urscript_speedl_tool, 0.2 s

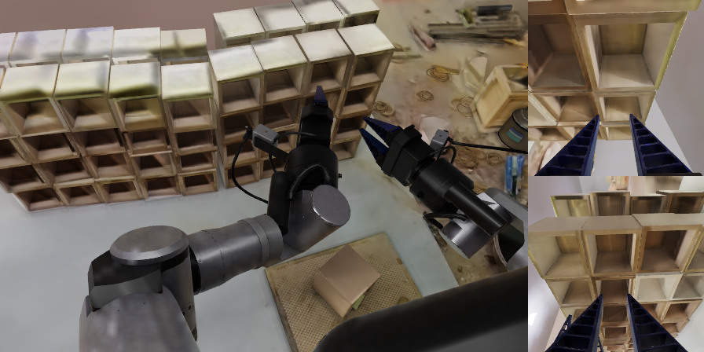R 236 590 563, -51 3 86, 1 100 -3, 32. L 121 518 565, 8 0 100, 0 -100 0, 40. Camera 806, 3 81 59, 100 -4 0

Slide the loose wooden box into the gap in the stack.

speedl(in_tool([-0.003, 0.010, 0.002, 0.00, 0.00, 0.00]), a=5) # right
rq_move(174) # right
speedl(in_tool([0.001, -0.006, 0.004, 0.00, 0.00, 0.00]), a=5) # left
rq_move(156) # left
